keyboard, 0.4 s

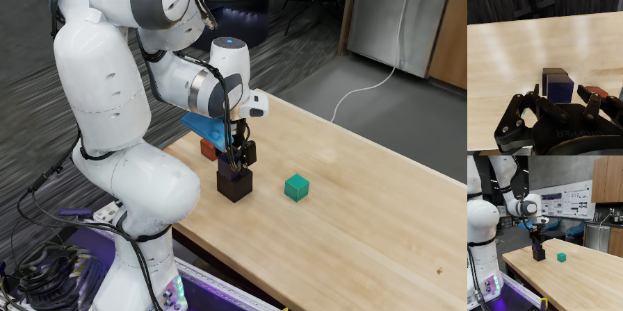R -7 872 1000, 0 100 1, -69 -1 72, 89. Camera 969, 0 64 76, 100 0 0

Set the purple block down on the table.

> f1 w1 x1
